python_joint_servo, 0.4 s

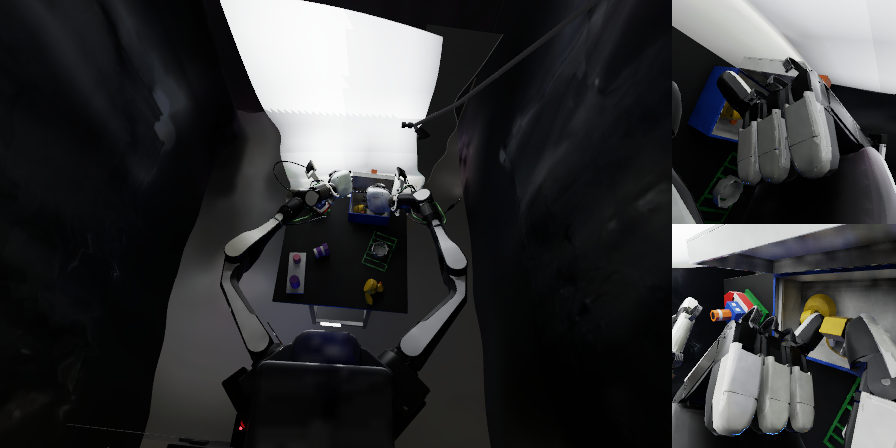R joints -12 -82 117 -105 60 -33, 629 -152 119, 29 -3 -96, -6 -100 2, 16, tips 40 92 66, 43 51 71, 23 74 5, 38 72 -10, 49 71 -26. L joints 4 -90 100 146 -20 -22, 642 45 161, 22 14 -96, 47 -88 -2, 28, tips 34 -100 74, 34 -45 76, 17 -76 7, 31 -76 -4, 42 -80 -24. Camera -171 -5 1272, 51 2 -86, 4 -100 0
right.servo_j([-0.204, -1.439, 2.042, -1.836, 1.043, -0.581])
right.gripper.move(0.016)
right.move_thumb(0.040, 0.092, 0.066)
right.move_index(0.043, 0.051, 0.071)
right.move_middle(0.023, 0.074, 0.005)
right.move_ring(0.038, 0.072, -0.010)
right.move_little(0.049, 0.071, -0.026)
left.servo_j([0.063, -1.566, 1.744, 2.546, -0.340, -0.390])
left.gripper.move(0.028)
left.move_thumb(0.034, -0.100, 0.074)
left.move_index(0.034, -0.045, 0.076)
left.move_middle(0.017, -0.076, 0.007)
left.move_ring(0.031, -0.076, -0.004)
left.move_little(0.042, -0.080, -0.024)

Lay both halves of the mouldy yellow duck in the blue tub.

right.servo_j([-0.245, -1.454, 2.060, -1.789, 1.030, -0.618])
right.gripper.move(0.000)
left.servo_j([0.063, -1.566, 1.743, 2.545, -0.342, -0.388])
left.gripper.move(0.035)
left.move_thumb(0.034, -0.099, 0.074)
